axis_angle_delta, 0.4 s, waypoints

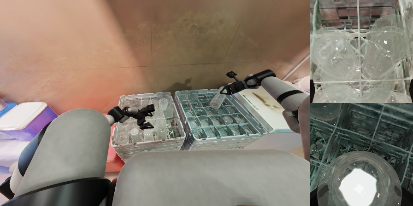R 613 -456 960, 52 24 -82, 41 -91 0, 59. L 428 77 871, 4 -70 -71, -100 -7 1, 89. Base. Camera 64 61 1410, 70 -1 -71, -2 -100 0

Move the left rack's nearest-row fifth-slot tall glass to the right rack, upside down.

right position: 0.0 0.1 -0.2; rotation: 0.75 0.60 0.27 0.1; gripper: 1.8
left position: 0.3 -0.9 -1.7; rotation: 0.64 0.13 0.76 0.4; gripper: 8.9
base: 0.0 0.0 0.0
